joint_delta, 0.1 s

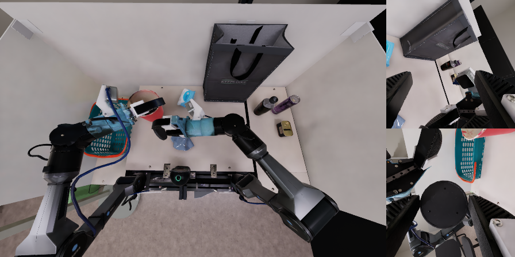R joints 34 83 -70 72 52 6, 216 88 306, 3 94 -33, -3 -33 -94, 73. L joints 3 64 -60 -73 59 22, 297 102 349, 55 -80 -24, -32 -47 82, 93. Camera 110 -25 690, 28 0 -96, 1 -100 0

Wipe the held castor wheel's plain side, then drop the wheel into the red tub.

R462493466605495543482 L557446501397514546501
